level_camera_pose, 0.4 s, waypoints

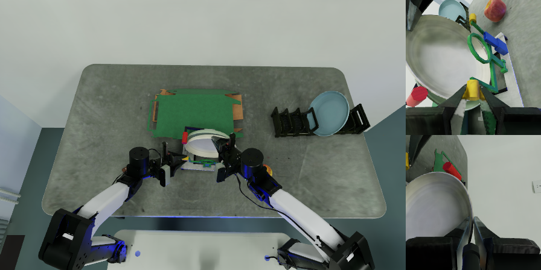R 52 730 343, -61 26 75, 3 -94 35, 5. L -57 832 310, 84 35 41, -4 80 -60, 16. Camera 959, 1 90 44, 100 -2 0
R513683336439526575503406535005 L486708327584535541496580440016

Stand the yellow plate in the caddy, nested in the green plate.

R511687340440525576503406533000 L486708327584535541496580440000
